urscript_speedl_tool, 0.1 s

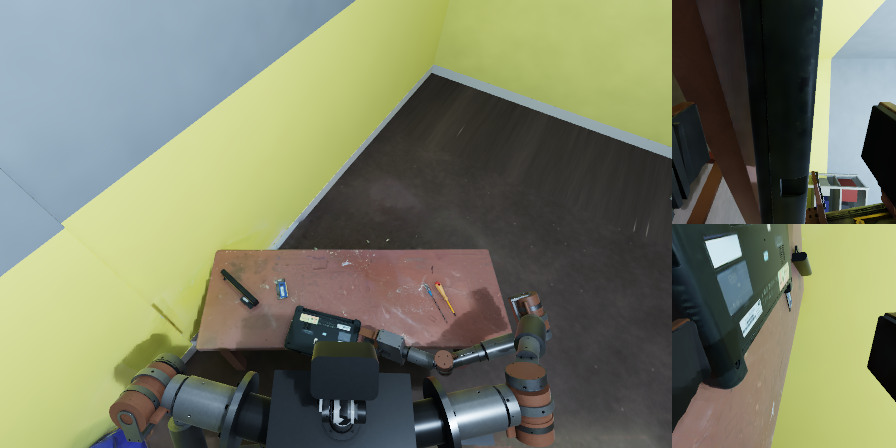R 117 1295 401, -87 26 42, -23 -96 12, 72. L -25 1367 330, 26 5 97, 2 -100 5, 68. Camera 1384, 1 82 57, 100 -1 0

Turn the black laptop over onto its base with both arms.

speedl(in_tool([0.000, 0.000, 0.000, 0.00, 0.00, 0.00]), a=5) # right
rq_move(1) # right
speedl(in_tool([-0.005, -0.005, 0.052, 0.00, 0.00, 0.00]), a=5) # left
rq_move(36) # left
